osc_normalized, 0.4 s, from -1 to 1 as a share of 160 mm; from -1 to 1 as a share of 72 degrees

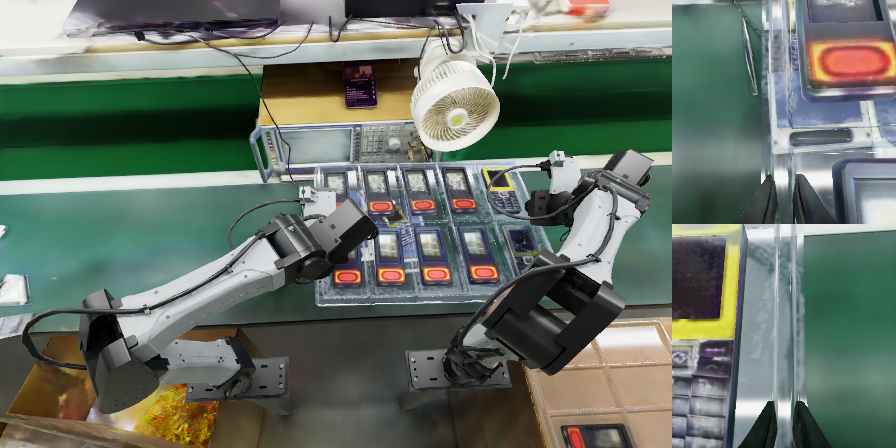R 284 -401 186, 59 7 -80, 1 -100 -8, 10. L 223 44 205, 63 0 -77, -2 -100 -2, 10. Camera -129 16 842, 51 -1 -86, -4 -100 -2

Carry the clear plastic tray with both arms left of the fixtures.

[0.002, 0.298, 0.006, -0.002, 0.004, 0.001, 1.00, -0.001, 0.301, 0.002, -0.003, 0.004, -0.003, 1.00]
